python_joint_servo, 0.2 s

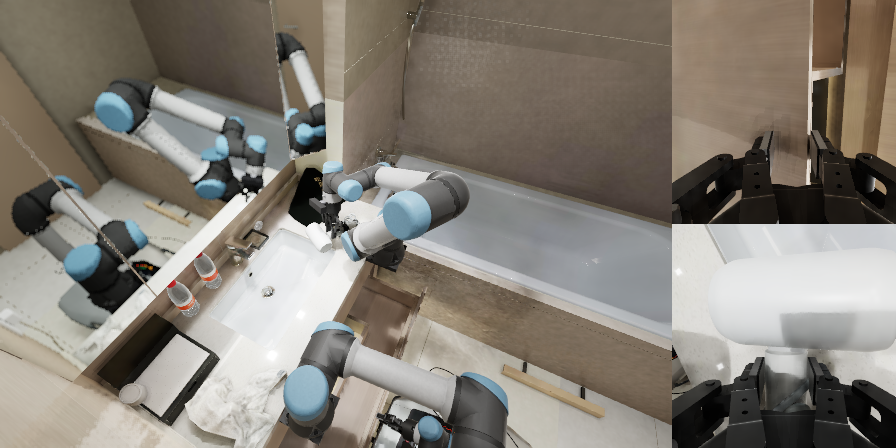R joints -213 -120 150 -105 -79 -94, 232 -266 725, -11 29 -95, 84 -48 -24, 33. L joints -357 -5 100 -125 -87 92, -222 169 239, 86 -1 -50, 50 -1 86, 29. Camera -164 482 1742, 29 -59 -75, -89 -45 0
right.servo_j([-3.721, -2.102, 2.619, -1.832, -1.387, -1.635])
right.gripper.move(0.033)
left.servo_j([-6.226, -0.096, 1.745, -2.179, -1.514, 1.606])
left.gripper.move(0.029)

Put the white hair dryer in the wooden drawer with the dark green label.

right.servo_j([-3.488, -2.080, 2.603, -1.846, -1.423, -1.733])
right.gripper.move(0.000)
